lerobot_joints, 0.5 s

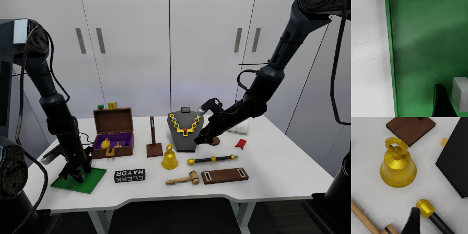R joints 22 113 -37 -42 -27 13, 315 -93 153, 40 51 -76, 81 -58 3, 67. L joints 9 132 -47 0 7 -66, 275 353 18, 0 0 -100, 97 -25 0, 37. Camera -175 34 505, 87 -5 -48, -6 -100 0
{"right_j1.pos": 22.4, "right_j2.pos": 112.6, "right_j3.pos": -36.5, "right_j4.pos": -42.4, "right_j5.pos": -26.6, "right_j6.pos": 13.2, "right_grip.pos": 67, "left_j1.pos": 8.9, "left_j2.pos": 131.7, "left_j3.pos": -46.8, "left_j4.pos": -0.3, "left_j5.pos": 7.0, "left_j6.pos": -65.5, "left_grip.pos": 37}

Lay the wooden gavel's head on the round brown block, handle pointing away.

{"right_j1.pos": 22.4, "right_j2.pos": 134.0, "right_j3.pos": -49.9, "right_j4.pos": -89.0, "right_j5.pos": -27.7, "right_j6.pos": 15.9, "right_grip.pos": 66, "left_j1.pos": 8.9, "left_j2.pos": 123.5, "left_j3.pos": -45.8, "left_j4.pos": -0.5, "left_j5.pos": 14.5, "left_j6.pos": -65.7, "left_grip.pos": 38}
